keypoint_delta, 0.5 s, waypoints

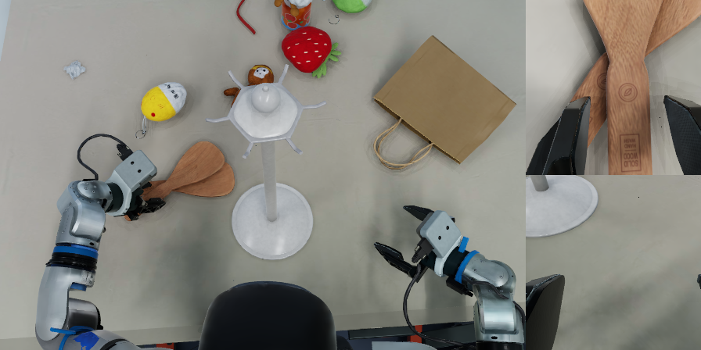R 208 799 252, -67 42 61, 66 -4 75, 82. L -215 846 336, 44 82 37, 66 -2 -75, 44. Camera 869, -2 91 40, 100 2 0

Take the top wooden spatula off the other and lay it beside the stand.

L501503501498500502504501495
